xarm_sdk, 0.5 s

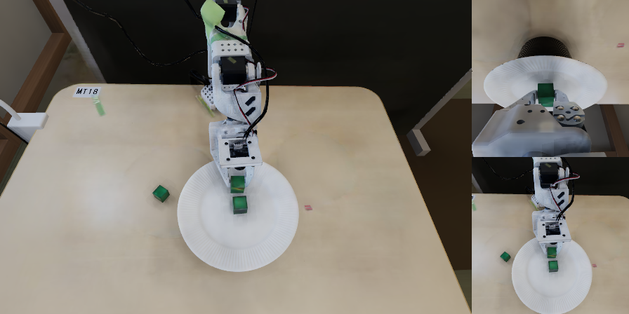R 260 19 108, 58 3 -81, -3 100 2, 19. Camera 441 -11 456, -54 6 -84, 5 100 4
arm.set_servo_cartesian([259.6, 18.8, 107.9, 178.8, 35.5, -179.0])
arm.set_gripper_position(141)

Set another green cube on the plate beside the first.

arm.set_servo_cartesian([266.1, 19.4, 103.2, 179.5, 36.3, -177.8])
arm.set_gripper_position(0)
